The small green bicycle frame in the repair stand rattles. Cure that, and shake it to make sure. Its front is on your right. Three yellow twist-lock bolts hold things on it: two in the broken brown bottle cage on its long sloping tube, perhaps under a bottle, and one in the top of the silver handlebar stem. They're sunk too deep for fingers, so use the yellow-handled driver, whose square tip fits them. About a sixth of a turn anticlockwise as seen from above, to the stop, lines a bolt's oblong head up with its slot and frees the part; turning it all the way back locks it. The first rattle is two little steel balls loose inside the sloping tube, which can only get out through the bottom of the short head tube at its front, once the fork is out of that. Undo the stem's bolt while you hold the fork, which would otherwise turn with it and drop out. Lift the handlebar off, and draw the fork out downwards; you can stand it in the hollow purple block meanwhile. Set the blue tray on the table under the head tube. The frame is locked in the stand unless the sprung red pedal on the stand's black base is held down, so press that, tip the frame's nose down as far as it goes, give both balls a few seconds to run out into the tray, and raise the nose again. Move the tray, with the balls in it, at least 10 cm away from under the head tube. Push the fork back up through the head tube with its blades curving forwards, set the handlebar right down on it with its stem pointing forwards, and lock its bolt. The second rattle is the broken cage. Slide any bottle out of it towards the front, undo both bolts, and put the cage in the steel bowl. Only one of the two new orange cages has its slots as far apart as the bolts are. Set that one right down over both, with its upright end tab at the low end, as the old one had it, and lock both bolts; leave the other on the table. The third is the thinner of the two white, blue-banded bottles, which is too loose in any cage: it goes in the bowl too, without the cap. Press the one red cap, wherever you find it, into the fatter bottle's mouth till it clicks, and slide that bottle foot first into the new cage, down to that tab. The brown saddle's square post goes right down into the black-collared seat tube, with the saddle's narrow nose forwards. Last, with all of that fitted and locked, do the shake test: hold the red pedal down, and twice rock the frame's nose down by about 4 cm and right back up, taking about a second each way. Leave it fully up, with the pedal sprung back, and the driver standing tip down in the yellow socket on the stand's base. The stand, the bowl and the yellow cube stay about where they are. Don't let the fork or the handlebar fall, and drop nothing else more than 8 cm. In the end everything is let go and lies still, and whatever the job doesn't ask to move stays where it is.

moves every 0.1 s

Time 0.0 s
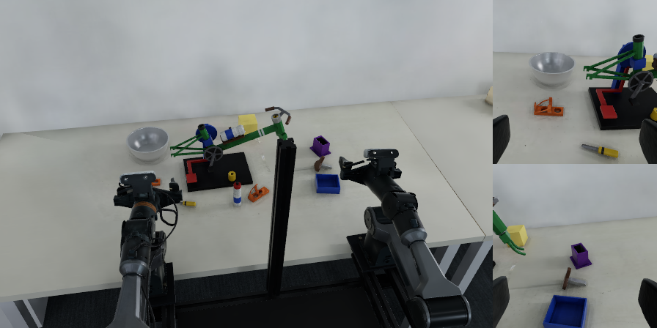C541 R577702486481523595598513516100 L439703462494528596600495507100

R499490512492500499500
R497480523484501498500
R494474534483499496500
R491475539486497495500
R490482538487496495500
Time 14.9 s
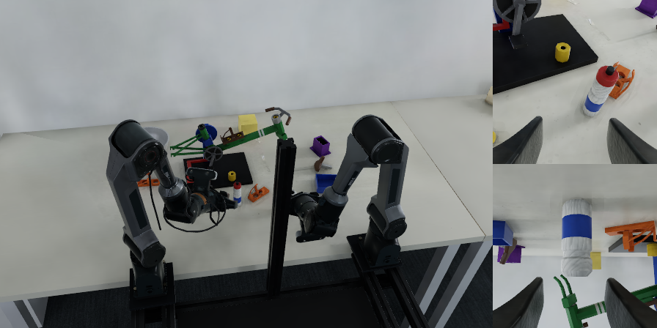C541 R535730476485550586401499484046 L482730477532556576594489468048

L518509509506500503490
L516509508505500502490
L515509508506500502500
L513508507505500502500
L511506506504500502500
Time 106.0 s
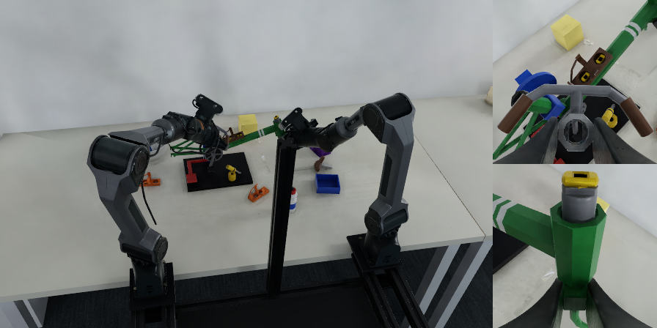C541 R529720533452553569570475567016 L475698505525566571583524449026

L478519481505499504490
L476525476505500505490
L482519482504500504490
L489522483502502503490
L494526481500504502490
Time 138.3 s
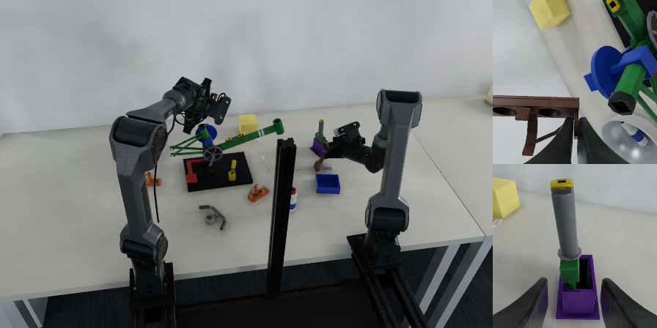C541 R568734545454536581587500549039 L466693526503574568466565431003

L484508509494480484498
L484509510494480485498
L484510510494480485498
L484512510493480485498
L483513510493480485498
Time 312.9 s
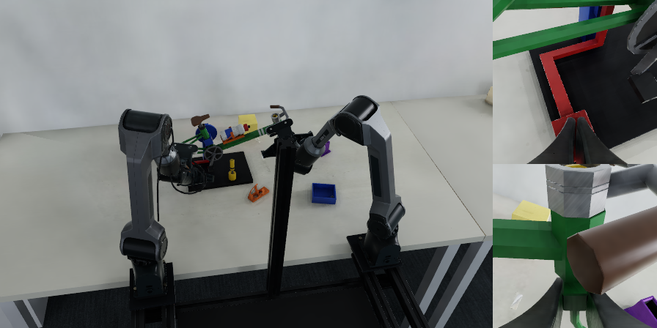C541 R529720535489534593592469522015 L458740507512572568599500483000

R500497500 L499507495497500500500
R500497500 L499505496
R500497500 L500504496
R500498500 L500505496
L500505496
L500505496
L500504496
L500504496
L500505495
L501505496
L501505496
L500504496
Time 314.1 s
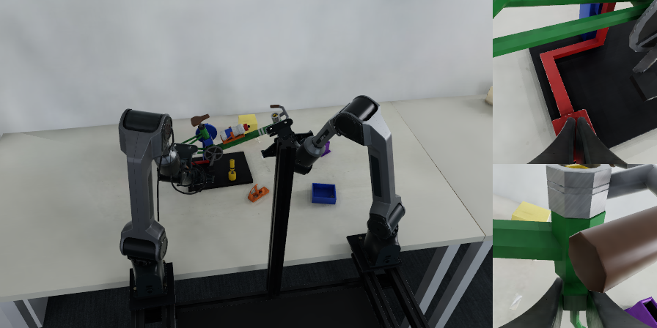C541 R529720535489533594592469522015 L458741507512572568599500483000

L500505496
L500505496
R500506501499500503490 L500504496
R501513501498500506490 L500504496
R500517501498500508490 L500505496
R499521500497500508490 L500505496
R499524500496500509490 L501505496
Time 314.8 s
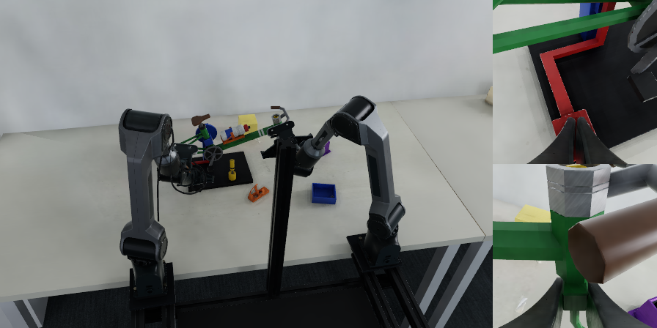C541 R528722535486532594594475522015 L458741507512572568599500483000

R498525500495500509490 L501504496
R498525500495500509490 L500505496
R497525499495500509490 L500505496
R497525499495500510490 L500504496
R497525499495500509490 L500505496
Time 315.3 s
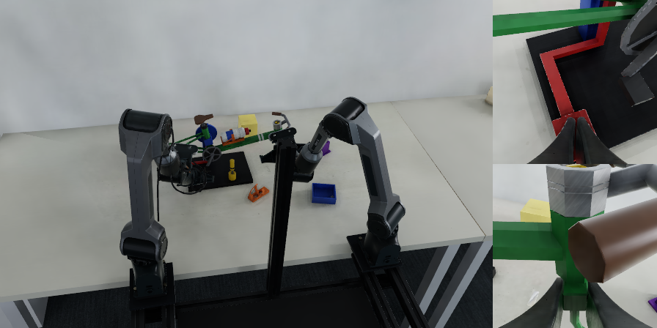C541 R527728534483532593596485523015 L458741507512572568599500483000

R498520500496500507490 L500505496
R499515500496500504490 L500504496
R500505500497500500490 L500505496
R502499499498500496490 L501505496
R503494500499500494490 L501505496
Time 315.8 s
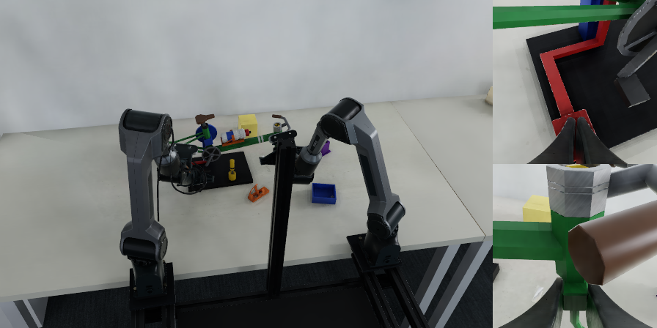C541 R527730534482533593596487523015 L458741507512572568599500483000

R504489501500500492490 L500505496
R504485501501501491490 L500505496
R504484501501501491490 L500504496
R503484501501501491490 L500504496
R503484501500501491490 L500505496
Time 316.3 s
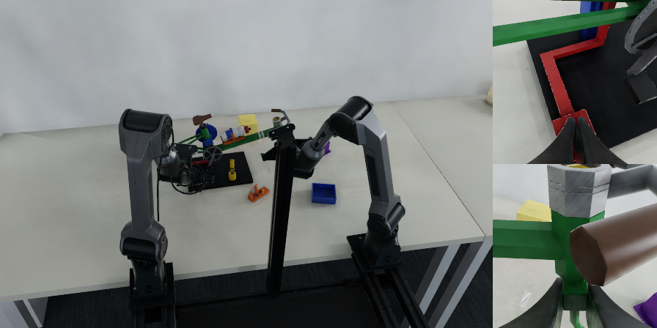C541 R528723534486533593594475523015 L458741507512572568599500483000

R502484501500501492490 L500505496
R501484501501500492490 L500505496
R501490501500500495490 L500504496
R500496501 L500504496
R500497502 L500504496
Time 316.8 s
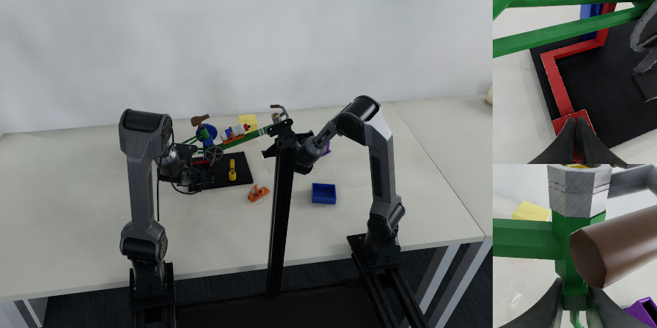C541 R529719534489534593592468523015 L458741507512572568598500483000

R499497503 L500504496
R500503503500501502490 L500503497
R500508503499501505490 L500503497
R499513503499500508490 L500503497
R498519502498500509490 L500503497
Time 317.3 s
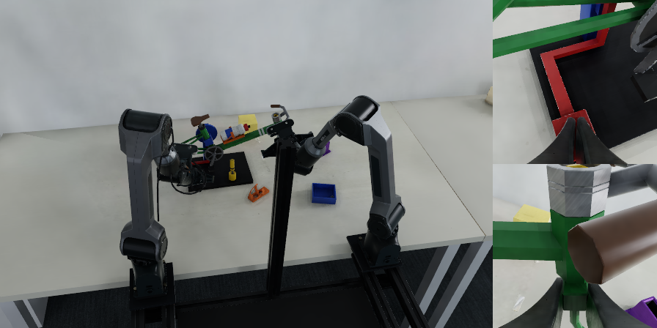C541 R528720534487532594593471522015 L458741507512572568598500483000

R498523502497500509490 L499503497
R497526502495500510490 L499503498
R497527501495500510490 L500502499
R496527501495500510490
R496527501495500511490 L500502499
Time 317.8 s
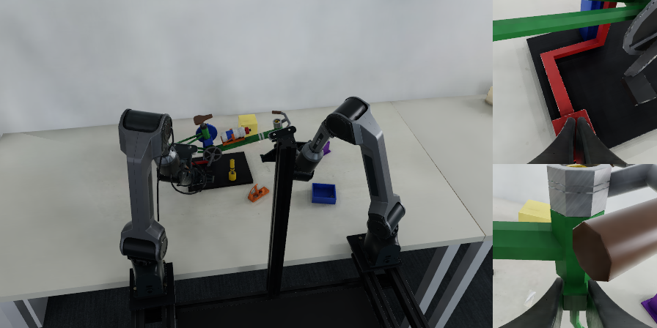C541 R528727534484532593596482522015 L458741507512572568598500483000

R495527501495500510490 L499502499
R496521501496500508490 L499502498
R498515502497500505490 L500502499
R500506502498500500490
R501499501498499496490
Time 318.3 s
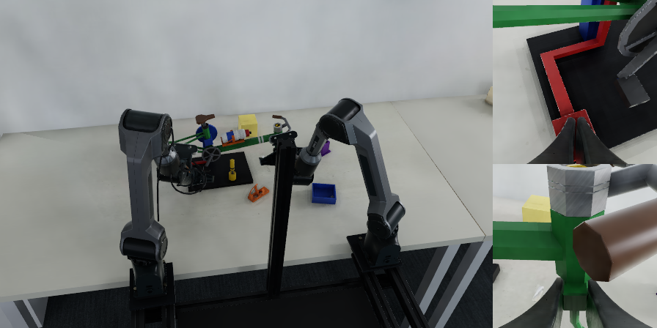C541 R527730534482533593597489523015 L458741507512572568598500483000

R502494502499499494490 L499502499
R503489502500500492490 L499502499
R503485502501500492490 L500502499
R503483503501500492490 L500502499
R502483503501501492490 L500502498
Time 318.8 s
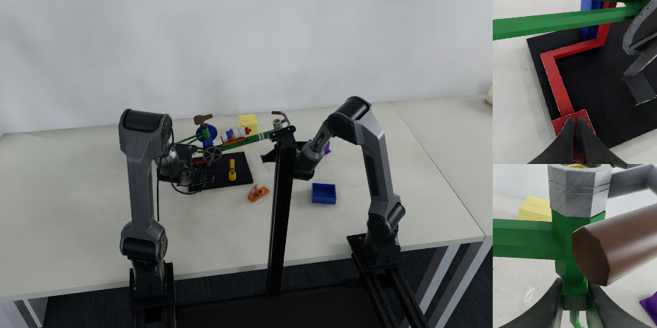C541 R528725534485534593595478523015 L458741507512572568598500483000

R502484502501501492490 L499502498
R501484502502501492490 L499502499
R501483502502500493490
R500489502501500495490
R499494502
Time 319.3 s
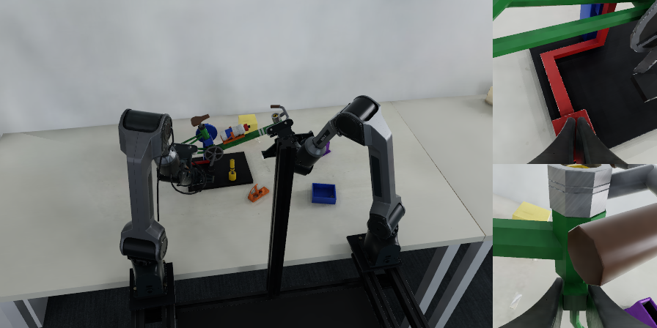C541 R529720534489533594592468523015 L458741507512572568598500483000

R499498502
R499499502 L500502499
R499499502
R498499502
R498499502 L500502499
R498499502
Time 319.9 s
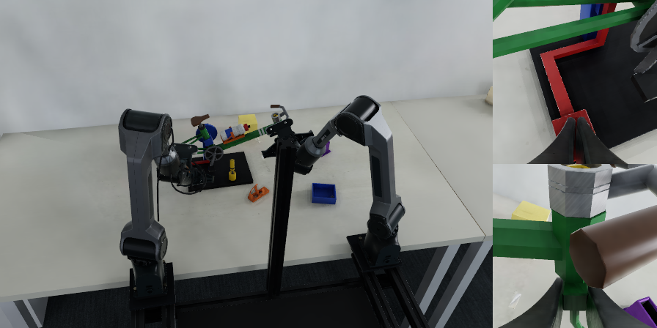C541 R529719534489534594592468522016 L458741507512572568598500483000

R499499501
R499499501 L500502499
R499499501 L500502499
R499499501 L499502499
L499502499
L500491499
L501481498
L501474493499500501514
L503466493501501500509
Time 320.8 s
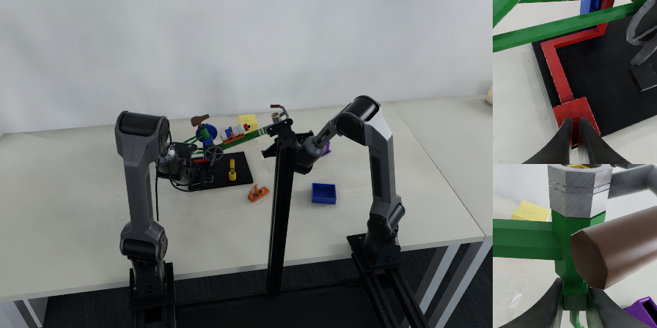C541 R529719534489534593592468522016 L458739503511577563599500483007

L505472487503501499524
L507477483506501499518
R499500501500500500525 L507479483509500499531
R499500501500500500525 L505480484510500499522
R501498489500500500519 L503479498511499498510
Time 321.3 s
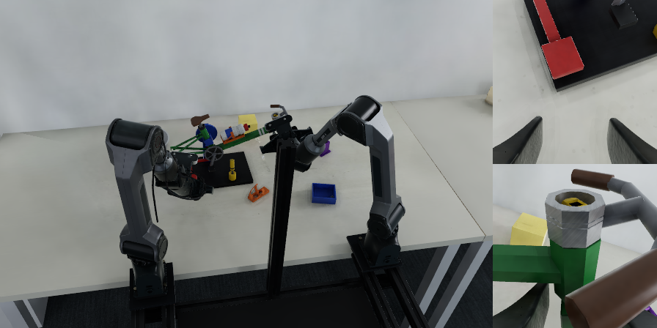C541 R528716536488530595593470521038 L459739489511581557598500482049

R506504477497500498500 L503477510512499498500
R507507475496500498500 L504475518512500498500
R507508476496501498510 L504475520513500498500
R507509478496501498510 L503476520512500498500
R507510480496501497505 L503476520512500498500
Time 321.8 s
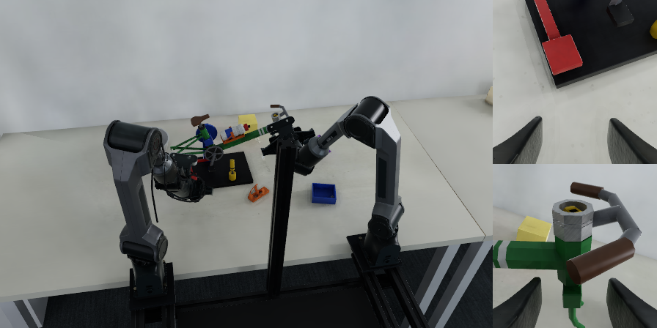C541 R528712529488529595593470521049 L459738489511579560598500482049

R507511482496501497500 L503480516510500499500
R507512484496501497500 L502486512507499499500
R507512485496501497500 L502491508504500499500
R508512485496500497500 L501495505
R507512485495500497500 L501498502
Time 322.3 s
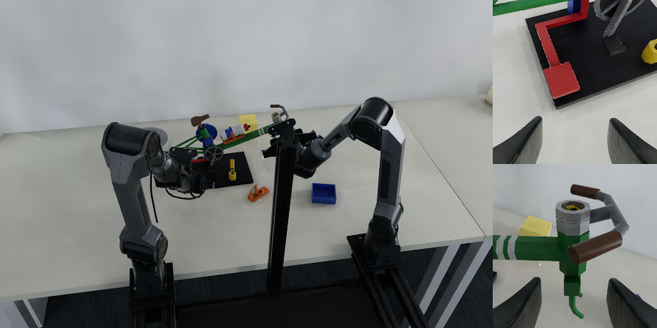C541 R528711525488529595593470521049 L460733492512575566598500482049

R507513487495500497500
R506514490496501497500
R506516492496501497500
R506516493496501497500
R506516493495500497500
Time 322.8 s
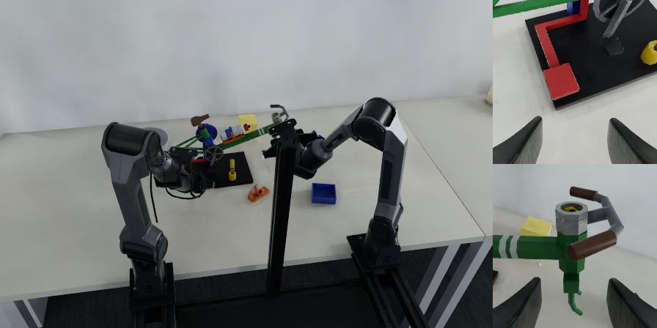C541 R529710523488529595593470521049 L460733492512574566598500482049

R506517493495500497500
R504514495496500498500
R501510496497500499500
R500507498
R500505499
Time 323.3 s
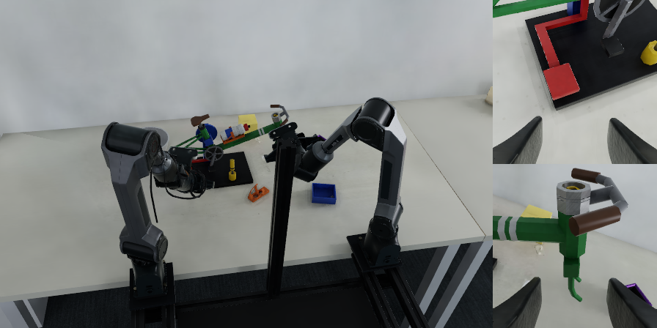C541 R530713522489532594592468522049 L460733492512574566598500482049

R500503499
hold
hold
hold
hold
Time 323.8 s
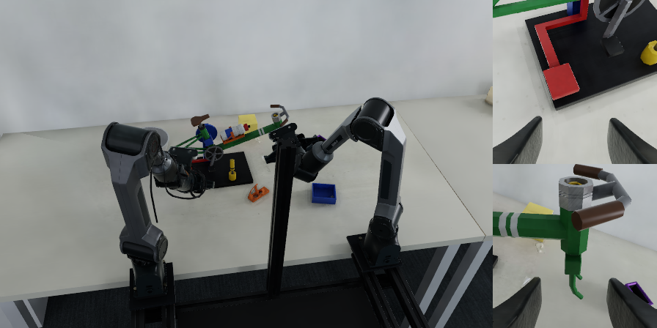C541 R530714522489533594592468522049 L460733492512574566598500482049

hold
hold
hold
hold
hold
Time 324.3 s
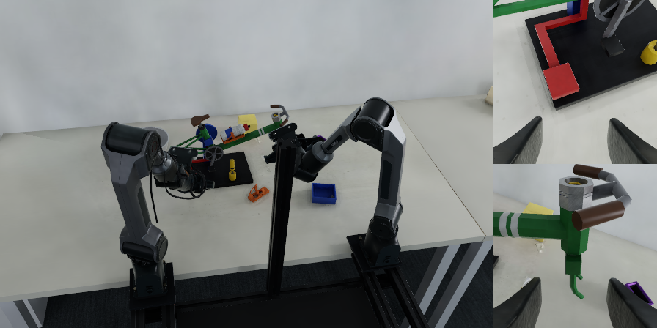C541 R530714522489533594592468522049 L460733492512574566598500482049

hold
hold
hold
hold
hold
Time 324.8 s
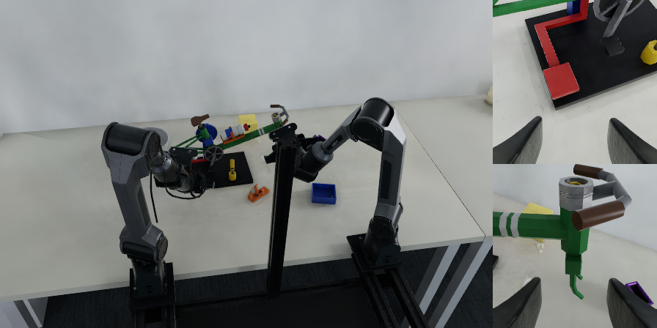C541 R530714522489533594592468522049 L460733492512574566598500482049

done
